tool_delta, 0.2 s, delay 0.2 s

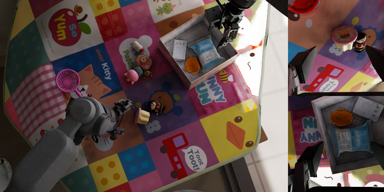R 225 1122 532, -26 94 -23, -29 15 95, 72. L -50 1183 284, 32 92 21, 40 -34 85, 76. Camera 1280, 0 96 29, 100 0 0

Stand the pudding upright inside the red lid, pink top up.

R490500487500500500501 L495508510498494491501
